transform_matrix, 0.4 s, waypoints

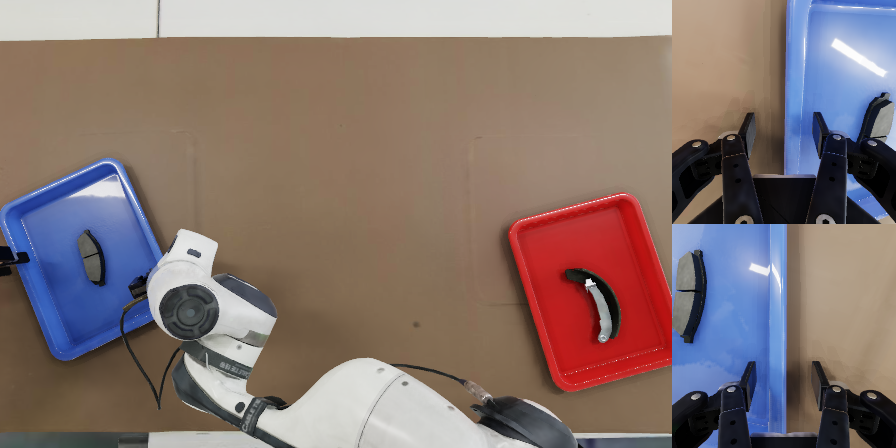R 452 332 26, 17 44 -88, 40 -85 -35, 51. L 463 627 32, 13 -31 -94, 41 -85 33, 52. Camera 441 -4 865, 11 1 -99, -1 -100 -1
right matrix: 0.900 0.403 0.168 0.452 0.296 -0.846 0.445 0.332 0.321 -0.350 -0.880 0.026; gripper: 0.051
left matrix: 0.902 0.413 0.129 0.463 0.432 -0.848 -0.306 0.627 -0.017 0.332 -0.943 0.032; gripper: 0.052

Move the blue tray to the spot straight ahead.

right matrix: 0.897 0.399 0.192 0.459 0.285 -0.852 0.439 0.339 0.339 -0.339 -0.878 0.029; gripper: 0.052
left matrix: 0.904 0.401 0.148 0.468 0.427 -0.851 -0.305 0.624 0.004 0.339 -0.941 0.030
